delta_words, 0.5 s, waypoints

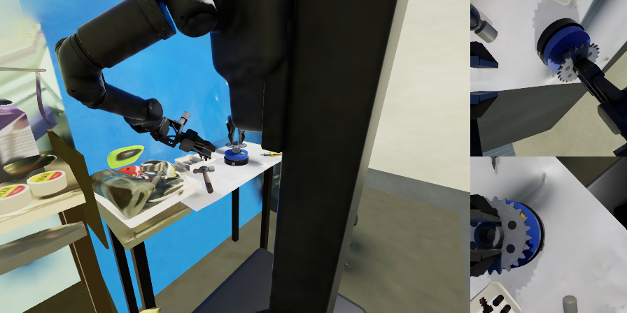R 7 287 986, -1 100 0, -99 -1 -16, 34. L -104 286 835, 85 50 17, 51 -71 -48, 29. Camera 393, 0 35 94, 100 0 0

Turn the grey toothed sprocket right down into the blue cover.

R down 12 ccw 4 close 34 L right 1 down 1 away 1 tipaway 0 open 1
